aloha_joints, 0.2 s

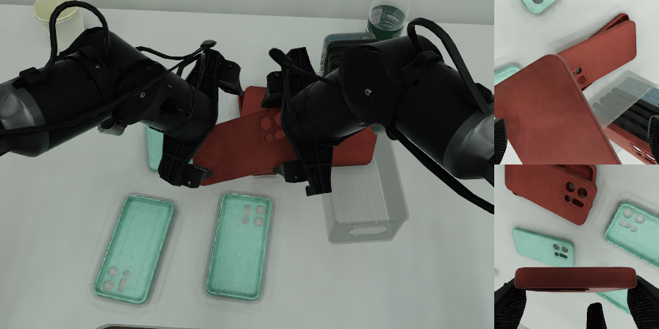R joints 33 101 -81 12 48 99, 353 -41 189, 30 37 -88, -89 -23 -40, 72. L joints -36 104 -81 1 42 -106, 372 37 163, 38 -31 -87, 85 -27 46, 99. Camera 20 -28 691, 50 4 -86, 8 -100 0
[-0.636, 1.811, -1.407, 0.010, 0.727, -1.857, 0.99, 0.581, 1.769, -1.409, 0.205, 0.836, 1.730, 0.72]

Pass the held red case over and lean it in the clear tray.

[-0.700, 1.889, -1.441, 0.270, 0.748, -1.800, 1.00, 0.542, 1.636, -1.345, 0.112, 0.920, 1.440, 0.62]
